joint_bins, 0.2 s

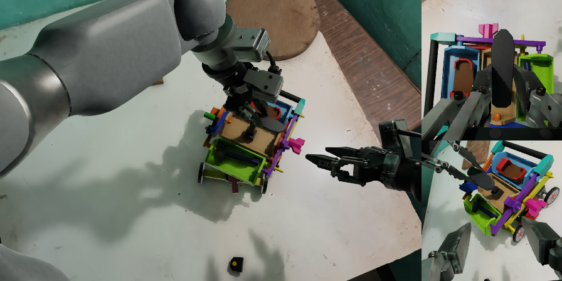R joints 14 16 -45 131 135 -32 29, 406 -44 257, 38 67 -64, 44 -74 -51, 60. L joints -64 -65 111 -83 -71 -5 61, 479 57 222, -17 -46 -87, -93 36 0, 24. Camera 183 140 922, 33 2 -94, 6 -100 0

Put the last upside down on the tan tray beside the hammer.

128 128 128 128 128 128 128 173 129 128 128 128 128 128 127 0
